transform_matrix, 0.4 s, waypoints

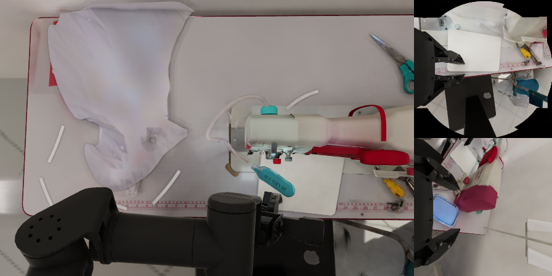R 262 -441 204, 74 32 -59, 38 -92 -2, 108. L 187 45 32, 1 -38 -93, -100 9 -4, 32. Camera 301 194 850, 7 3 -100, 1 -100 -3
right matrix: 0.557 0.380 0.739 0.262 0.209 -0.925 0.317 -0.441 0.804 -0.022 -0.595 0.204; gripper: 0.108
left matrix: -0.096 -0.995 0.008 0.187 -0.923 0.086 -0.375 0.045 0.373 -0.044 -0.927 0.032; gripper: 0.032

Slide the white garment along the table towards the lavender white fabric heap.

left matrix: -0.097 -0.995 0.009 0.187 -0.923 0.087 -0.375 0.045 0.373 -0.045 -0.927 0.026; gripper: 0.000
